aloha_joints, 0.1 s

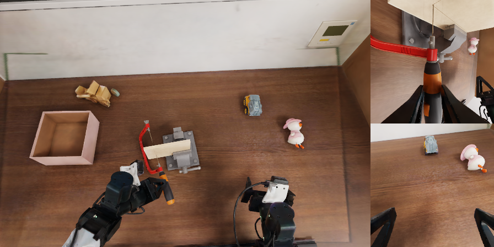R joints 1 6 8 -31 10 7, 211 -275 117, 87 -15 -48, -19 -98 -3, 100. L joints -28 58 23 -6 20 -55, 226 58 114, 46 -64 -62, 10 -65 75, 24. Camera 73 -21 868, 44 -1 -90, -5 -100 -1
[-0.497, 1.016, 0.394, -0.097, 0.356, -0.959, 0.24, 0.012, 0.098, 0.144, -0.545, 0.170, 0.114, 1.00]

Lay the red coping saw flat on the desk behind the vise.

[-0.500, 0.958, 0.520, -0.275, 0.354, -0.965, 0.00, 0.012, 0.098, 0.144, -0.545, 0.170, 0.114, 1.00]
